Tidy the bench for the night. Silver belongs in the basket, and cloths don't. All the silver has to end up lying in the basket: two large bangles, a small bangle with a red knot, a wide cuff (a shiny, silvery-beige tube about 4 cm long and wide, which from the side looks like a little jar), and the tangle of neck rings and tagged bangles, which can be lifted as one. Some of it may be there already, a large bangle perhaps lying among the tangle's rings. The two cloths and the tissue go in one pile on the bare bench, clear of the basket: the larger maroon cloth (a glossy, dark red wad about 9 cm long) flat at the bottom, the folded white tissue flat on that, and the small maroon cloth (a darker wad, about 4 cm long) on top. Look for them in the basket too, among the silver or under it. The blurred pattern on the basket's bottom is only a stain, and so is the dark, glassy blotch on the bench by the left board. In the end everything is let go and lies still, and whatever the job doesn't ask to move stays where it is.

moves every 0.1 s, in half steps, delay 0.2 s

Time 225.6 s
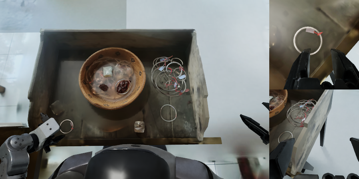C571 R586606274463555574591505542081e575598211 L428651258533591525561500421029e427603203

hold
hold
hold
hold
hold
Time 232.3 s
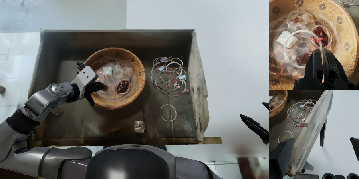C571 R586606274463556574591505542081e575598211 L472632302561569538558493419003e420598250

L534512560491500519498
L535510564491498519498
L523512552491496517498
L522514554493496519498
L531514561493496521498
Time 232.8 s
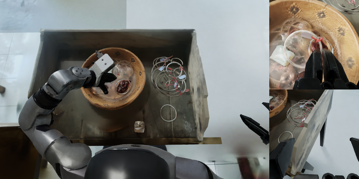C571 R586606274463556574591505542081e575598211 L482634312556577531556492418003e430603268

L538508556495498519498
L521530550494494523498
L510552540494494525498
L513558536496496524498
L506528529502496516498
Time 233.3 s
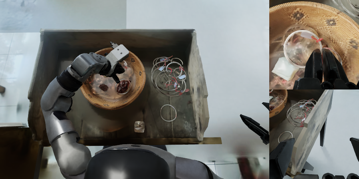C571 R586606274463556574591505542081e575598211 L488642321544587524559492419003e443602278

L502518525504498511498
L503516521507498509498
L507520519507500509498
L503516519507500509498
L501510518507500507498
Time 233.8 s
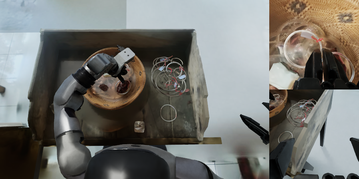C571 R586606274463556574591505542081e575598211 L490652323536591521561494421003e450605281

L502506514508500503498
L502502512508502503498
L504498515508502501498
L506494515510502501498
L504496513508502501498
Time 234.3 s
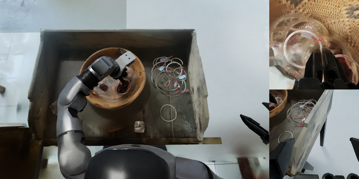C571 R586606274463556574591505542081e575598211 L489657323534592521562495421003e451607281

L506496513508502501498
L508492513508504501498
L506492513508502503498
L504490511506502503498
L504488511506502503498
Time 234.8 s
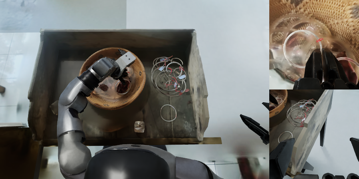C571 R586606274463556574591505542081e575598211 L489658324534591522562496421003e451608280

L505488509506502503498
L503488509506502503498
L503488509506502503498
L505488509506504503498
L505488509506504503498
L503488509506502503498
L503488509506502503498
L505488509506502503498
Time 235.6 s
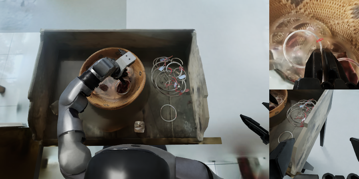C571 R586606274463556574591505542081e575598211 L489659324534591522562496421003e452608280

L505488509506502501498
L505488509506502501498
L505488509506502501498
L505488509506502503498
L505488509506502503498
L503488509
L503488509
L505488507
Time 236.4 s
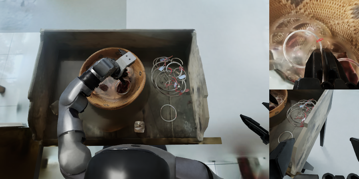C571 R586606274463556574591505542081e575598211 L489659324534591523562497421003e452608280

L505488509
L505488509
L503488509
L503488509
L503488509
L503488509
L503488509504502501520
L503488509504502501520
L503488509504502501514
L502488510506502501500
L502488510506502501500
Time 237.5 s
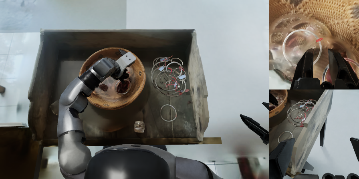C571 R586606274463556574591505542081e575598211 L489659324534591522562496421021e452608280

L502488510506502501500
L502488510506502503500
L495464503506500499500
L490440499507500497500
L484434487509496483500
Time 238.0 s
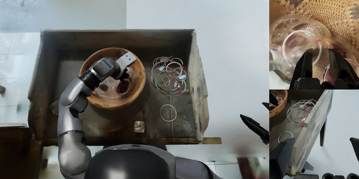C571 R586606274463556574591505542081e575598211 L489658324533592522562497421021e449608279

L483446477510494473500
L472464470508488475500
L478466470507488483500
L481472475506490489500
L485474482505492493500
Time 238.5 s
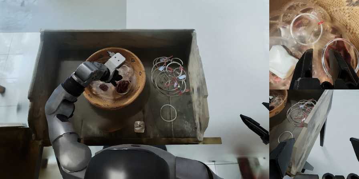C571 R586606274463556574591505542081e575598211 L481652318542587527567491427021e440610274

L488478488505492495500
L491482491505492497500
L491484493503494496500e481488489
L491486495502494498500e483480491
L493490495500496500500
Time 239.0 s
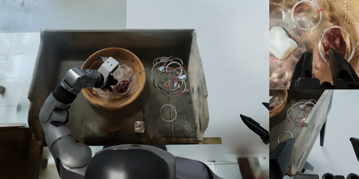C571 R586606274463556574591505542081e575598211 L477651313542585530572489432021e434613269

L503492492498498498500
L499490496500496498500
L495490495500496500500
L498488498
L500488502
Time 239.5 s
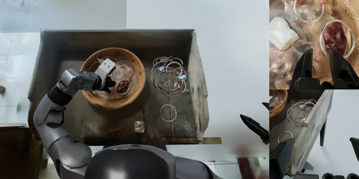C571 R586606274463556574591505542081e575598211 L475651311541586530575488435021e432611268

L501490504e494486499
L501490504e494486499
L503490505
L508490503
L503490507
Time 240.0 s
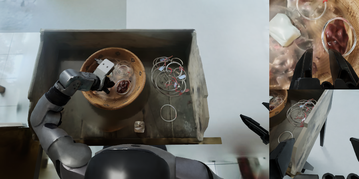C571 R586606274463556574591505542081e575598211 L474651311540587530575488436021e431610267

L503488507
L503488507
L503488509
L503488507
L503488507
L503490507
L503490507
L503490507
L503490507
L503490507
L503490507
L503490507
L503490507
L503490507
L503490507
L503490507
L503490507
L503490507
L503490507
L505492509502500498500
L506496511503500496500
L508500513501500496500
L508500515501500496500
L508502515501500496500
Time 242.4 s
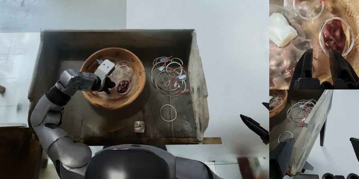C571 R586606274463556574591505542081e575598211 L476651311542586529575485436022e432610268

L508500515501500496500
L508500517503500496500
L508500515503500496500
L508498515
L508500513
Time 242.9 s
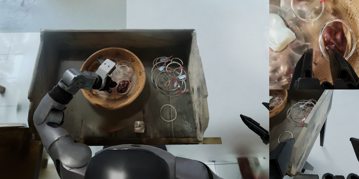C571 R586606274463556574591505542081e575598211 L477654312544586527575481436022e433611268

L508502513
L508502513
L508502513
L508502511
L508502511
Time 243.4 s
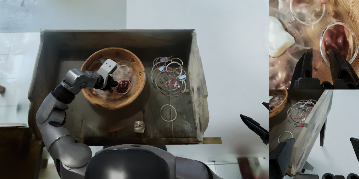C571 R586606274463556574591505542081e575598211 L478656313545585527575481436022e434612269

L506502513
L506504511502500500500
L508504511
L508502511
L504498511
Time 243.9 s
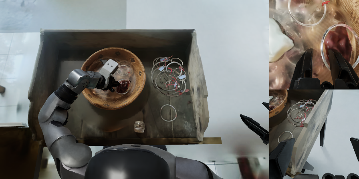C571 R586606274463556574591505542081e575598211 L479658314545585527575480437022e435613270

L500500500500500500500
L500500500
L500498500
L500496500
L498494500
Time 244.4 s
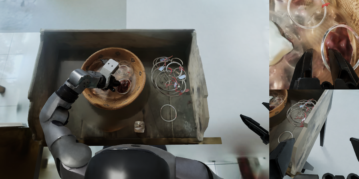C571 R586606274463556574591505542081e575598211 L480658315546585527575480437022e435613270

L500492500
L500492500
L500492500
L500492500
L502492500502502500478
L502492502502500500478
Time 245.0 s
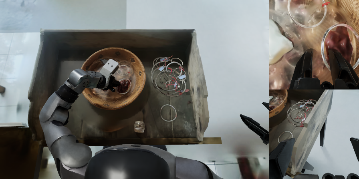C571 R586606274463556574591505542081e575598211 L479658314545585527575480437022e435613270

L501492504502500498491
L503490505502500498495
L503490507502500498495
L503490507502500498495
L503490507
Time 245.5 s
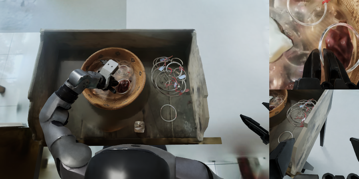C571 R586606274463556574591505542081e575598211 L479659314545585526575479437006e435613270

L501490506
L501490506
L503490507
L503490507
L503492507
L503490507
L503490507
L503490507
L503490507
L503490507
L503490507
L503490507
L503490507
L503492507
L501494504
L502496502
L502494502
L502496502
L502496502
L502496502
L502496502
L502496502
L502496502
L502496502
L502496502
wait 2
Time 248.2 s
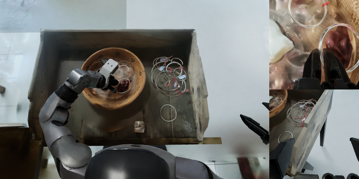C571 R586606274463556574591505542081e575598211 L479658314545585527575480437006e435612270

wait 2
L500470514502500502496
L500440528503500505496
L499448550506498511496
L497476562508498515496
L496496568510498518496
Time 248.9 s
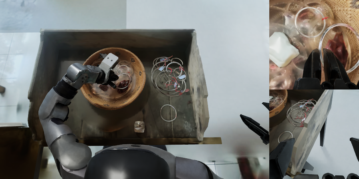C571 R586606274463556574591505542081e575598211 L480648320545584530575483436006e438609273

L485508548506496515496
L486520538506498513496
L489526535506498513496
L492524537508500515496
L491520535508500513496
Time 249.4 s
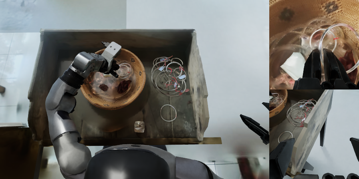C571 R586606274463556574591505542081e575598211 L481649330538586535576492436005e444605278

L490514525506500511496
L492516515503500509496
L493516509501500506496
L495518507
L493516507
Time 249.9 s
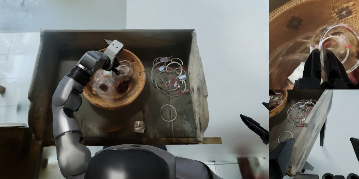C571 R586606274463556574591505542081e575598211 L480652335534586537577497436005e448605280

L493518503
L493520503501500506496
L496520501
L494516501
L492510501
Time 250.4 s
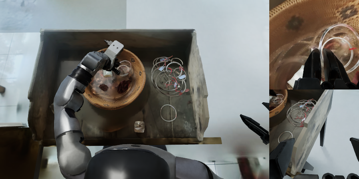C571 R586606274463556574591505542081e575598211 L480654335534586538576498436005e449606280

L494508501
L492508501
L494506501
L494506501
L494506501
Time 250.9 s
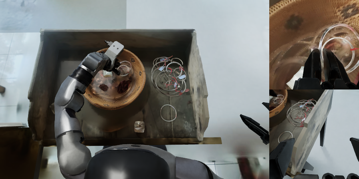C571 R586606274463556574591505542081e575598211 L480655336534586538577498436005e449606280

L494506501
L494506499
L494506499
L496504499
L496504499
L496504499
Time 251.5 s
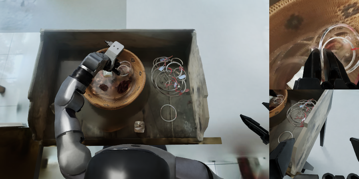C571 R586606274463556574591505542081e575598211 L480655336534586538576498436005e449606280

L494504499
L496506499
L496504499
L496504501
L496504499
L496502501
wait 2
L498502500500500502516
L496502501502500502516
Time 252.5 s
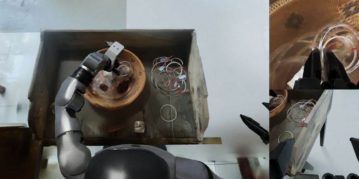C571 R586606274463556574591505542081e575598211 L480655336533587538577499436005e449606280

L498502502502500502512
L498500500
hold
hold
L496502499
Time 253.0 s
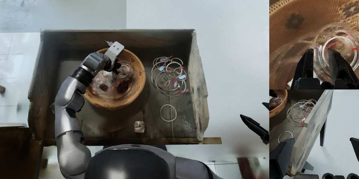C571 R586606274463556574591505542081e575598211 L480655336533586538576500435020e449606280

L496480487500504500500
L496454475500508498500
L506456448499516496500
L523472427497524493500
L523488439497520493500
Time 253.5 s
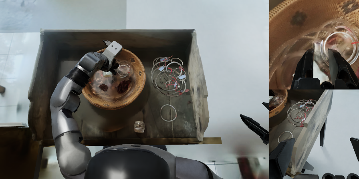C571 R586606274463556574591505542081e575598211 L478650332533587538574501433020e445605279

L523492439496516499500
L519496440495514503500
L513500437495514505500
L512500447495512503500
L509498465498506502500
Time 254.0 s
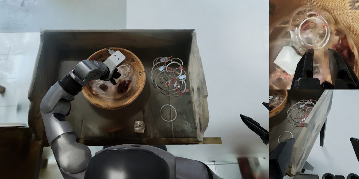C571 R586606274463556574591505542081e575598211 L481650319536588531564500424020e439606275

L506498471496504501500
L504500472495504503500
L506502473493506503500
L506502477493504503500
L507502479494504501500
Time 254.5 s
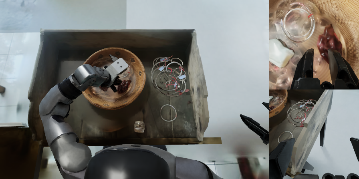C571 R586606274463556574591505542081e575598211 L482650312534590527561501421020e438606274

L507500481e494484499
L505500482496502499500e492480499
L505504481494502501500
L507506481494504501500
L506502487
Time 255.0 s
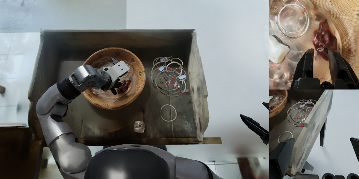C571 R586606274463556574591505542081e575598211 L483650309533591525559501420020e437605274

L505500491
L503500494
L505500497
L505500497
hold
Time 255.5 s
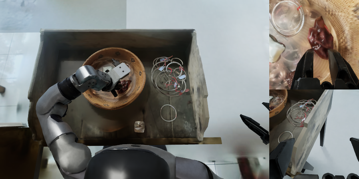C571 R586606274463556574591505542081e575598211 L483650308532592524558501419020e438604275

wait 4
L502500498498500498540
L500500498498500500540
L500500500500498500533
L500500500500498500513
hold
hold
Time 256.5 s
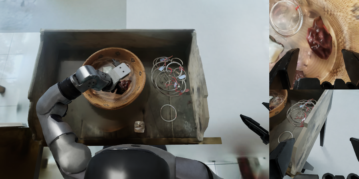C571 R586606274463556574591505542081e575598211 L483650308532592523559500419065e438605275

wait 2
L502504502500502500500
L504508503
L503512505500504500500
L501514506502504500500
L501516506502506502500
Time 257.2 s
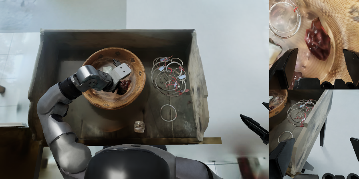C571 R586606274463556574591505542081e575598211 L484650308534592522558498418065e438605275

L503514507502506502500e502492502
L503514507502506502500e503492505
L501510506
L499512506
L501512506
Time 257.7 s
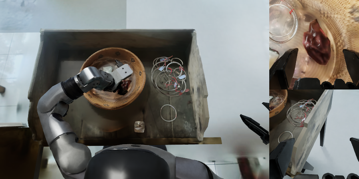C571 R586606274463556574591505542081e575598211 L485653308534592521554498416065e439604275

L501514506
L499514506
L499514506
L499516504
L501516504
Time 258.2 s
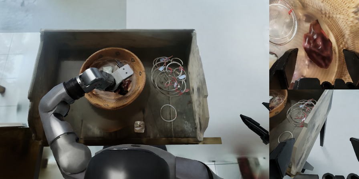C571 R586606274463556574591505542081e575598211 L486655309535592521554499416065e439605276

L501514506
L501514506
L499516506
L499516504
L501514504
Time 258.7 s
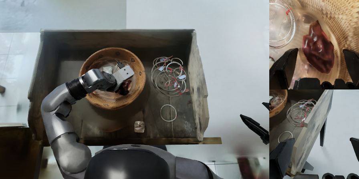C571 R586606274463556574591505542081e575598211 L487658309535592521554499416065e440607276

L501514504
L500512502
L500500500500500500500
L500500500
hold
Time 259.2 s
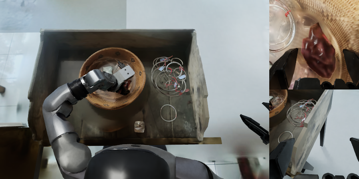C571 R586606274463556574591505542081e575598211 L488659310536591521554498416065e441607276

hold
L500502502502500500494
L498504502502500500494
L498504502502500500488
L498502502502500502488
L496502499500500502488
L496504499500500502488
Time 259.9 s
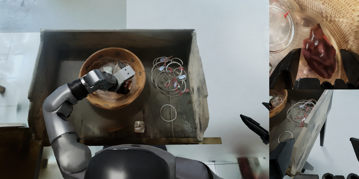C571 R586606274463556574591505542081e575598211 L488659310536591521554498416052e441608276

L496504501500500502488
L494502501502500502488
L496502501500500502494
L496504501502500502494
L494504499500500502494
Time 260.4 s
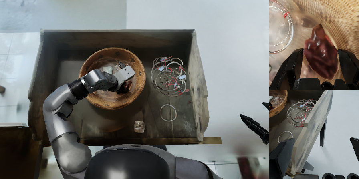C571 R586606274463556574591505542081e575598211 L488659310536591521554498416049e441608276

L496502499502500502504
L496504499
L496502501
L496502501
L496504499
L496504499
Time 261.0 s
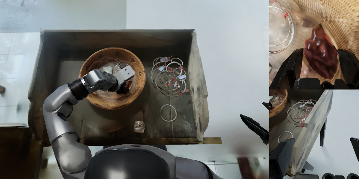C571 R586606274463556574591505542081e575598211 L488659310536591521554498416049e441607276

L496502501
L494504501
L496504501
L496502499
L496504499
L496504499
L494504501
L494504499
L496504499
L496504499
L492468499497504504500
L488434496495508505500
L483414489490516511500
L481418481486524512500
L467432477485526518500
L457444479487524522500
L442462471487520522500
